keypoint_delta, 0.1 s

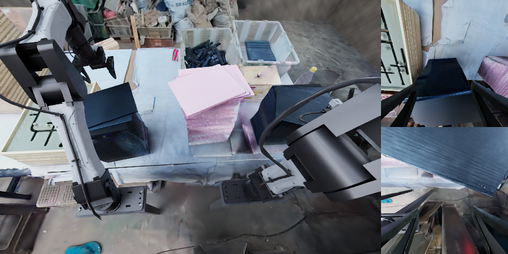R 427 438 210, -1 96 29, 99 -2 11, 98. L -344 445 485, 6 100 -2, 98 -6 21, 98. Camera 765, 2 86 51, 100 -3 0

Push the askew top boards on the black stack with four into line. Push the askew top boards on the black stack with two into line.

R498535506496499497496504497 L502537504505497475505498475
